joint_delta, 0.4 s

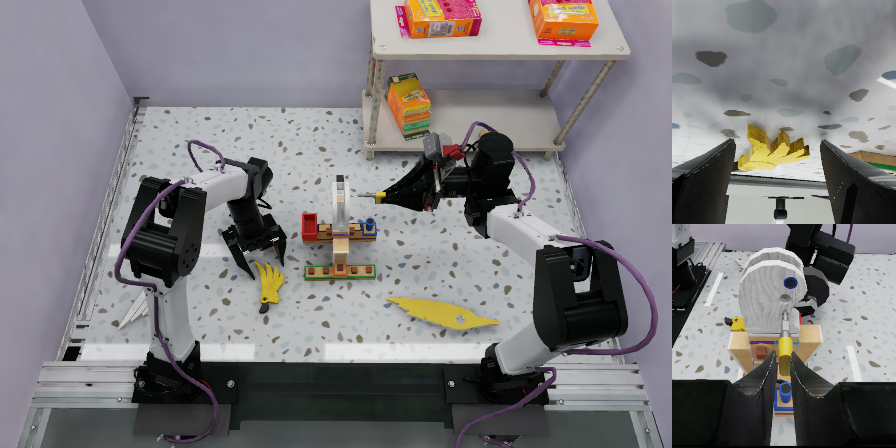R joints 10 89 49 36 -83 -5, 308 -85 229, -3 100 -1, 100 3 1, 10. L joints -17 116 74 -60 10 -45, 254 167 14, -25 -12 -96, 47 -88 -1, 70. Camera -170 15 961, 49 0 -87, 0 -100 1

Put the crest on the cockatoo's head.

R500500500500500500490 L495501497498497499497
